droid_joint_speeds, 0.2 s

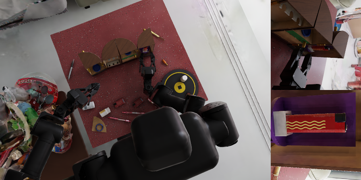R joints -12 -7 51 -48 -24 -37 -54, 482 -176 53, 92 -35 -15, -36 -93 0, 43. L joints 4 81 -24 -122 48 4 -27, 369 160 256, 32 -82 -47, -93 -37 0, 0. Camera 138 42 1349, 12 -5 -99, -38 -92 0

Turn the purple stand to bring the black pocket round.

[-0.02, -0.09, 0.08, -0.05, -0.05, 0.00, 0.14, 0.86, 0.00, 0.00, 0.00, 0.00, 0.00, 0.00, 0.00, 1.00]
